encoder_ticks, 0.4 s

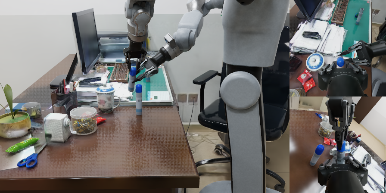R joints 4 59 -82 115 59 -27 40, 451 97 137, 64 55 -54, 77 -42 48, 25. L joints -66 -48 131 -119 -105 14 2, 436 118 185, 30 -42 -86, -81 -58 1, 27. Camera -62 1186 488, 36 -87 -34, -92 -38 -1
2096,2722,1112,3359,2718,1739,2508,25,1303,1500,3537,698,858,2211,2067,27

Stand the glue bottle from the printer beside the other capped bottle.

2097,2722,1110,3358,2718,1741,2508,0,1314,1473,3540,703,972,2189,2086,0
